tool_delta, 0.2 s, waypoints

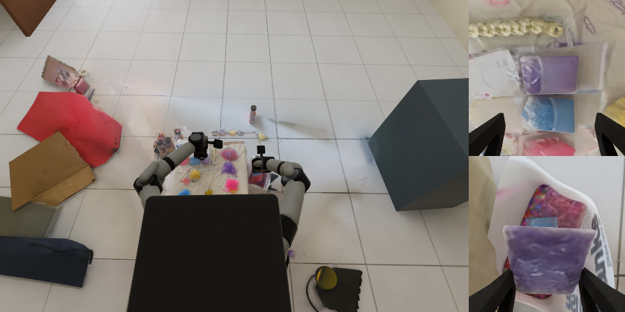R 157 1220 668, 2 91 40, 100 -3 3, 48. L -156 1119 696, 0 100 3, 2 3 -100, 68. Camera 1420, 1 85 52, 100 -1 0

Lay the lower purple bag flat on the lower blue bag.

R489493525501500508489 L505499513500500498501
